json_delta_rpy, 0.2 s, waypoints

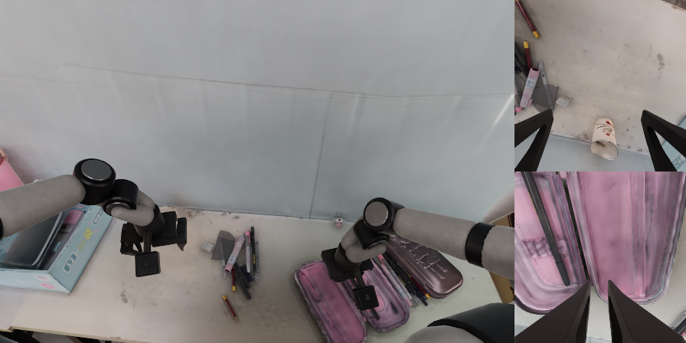R 356 -200 71, 5 3 -100, -25 97 2, 17. L 372 220 171, 0 -1 -100, -18 98 -1, 89. Camera -4 -13 792, 71 2 -70, 1 -100 -2

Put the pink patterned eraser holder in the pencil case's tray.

{"right": {"position": {"x": 23.7, "y": 62.3, "z": 0.7}, "rotation": {"roll": -0.4, "pitch": 0.3, "yaw": -4.0}, "grip": 0.26}, "left": {"position": {"x": 0.2, "y": -0.2, "z": 0.5}, "rotation": {"roll": 0.0, "pitch": 0.0, "yaw": -0.1}}}
